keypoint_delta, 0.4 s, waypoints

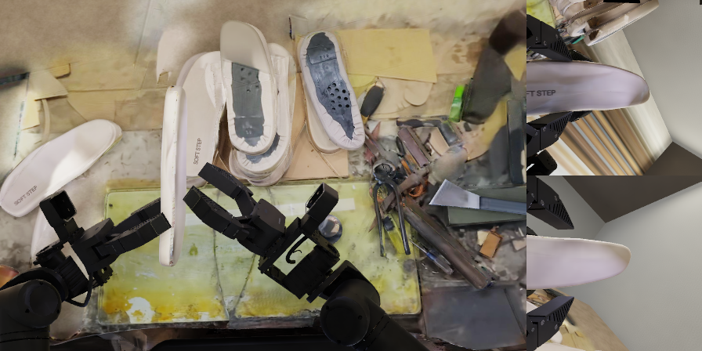R -120 844 244, -80 -29 53, 9 81 57, 108. L -143 879 196, 88 -33 35, -8 -82 -57, 84. Camera 1094, 0 96 27, 100 0 0

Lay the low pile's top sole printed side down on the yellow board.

R478500501502536525495471477 L500500500502517512498484488
